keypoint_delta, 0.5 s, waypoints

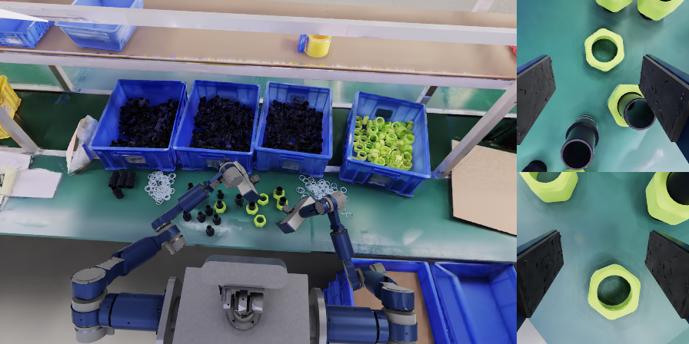R 138 1185 543, -31 91 27, 64 -1 77, 60. L 15 1145 652, 37 91 18, 43 0 -90, 61. Camera 1246, 2 84 55, 100 -3 0

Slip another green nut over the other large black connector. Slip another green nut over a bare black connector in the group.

R511501492496499503508499504 L522506503504501502492501506
